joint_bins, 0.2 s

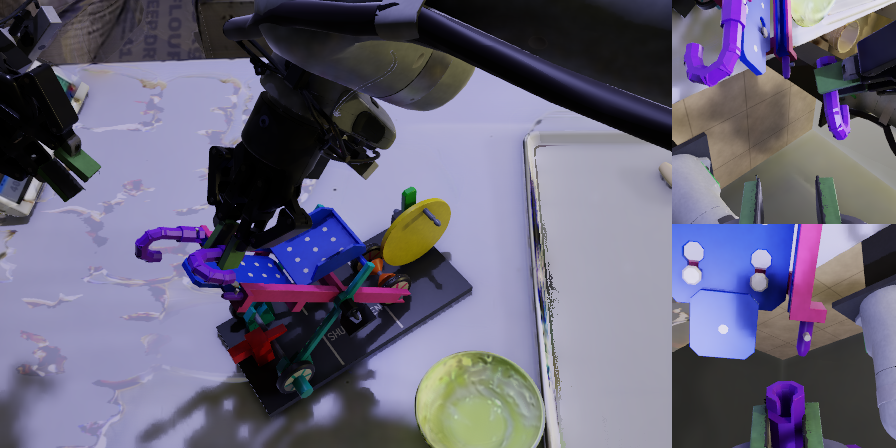R joints -5 24 51 -102 27 116 73, 383 211 308, -45 50 -74, -69 -72 -7, 18. L joints 16 0 9 -108 -29 70 28, 410 347 388, -32 -65 -68, 10 -74 66, 30. Camera -8 13 846, 62 13 -78, 9 -99 -9

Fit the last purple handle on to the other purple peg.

132 130 131 121 139 144 136 1 128 130 128 129 128 127 128 85
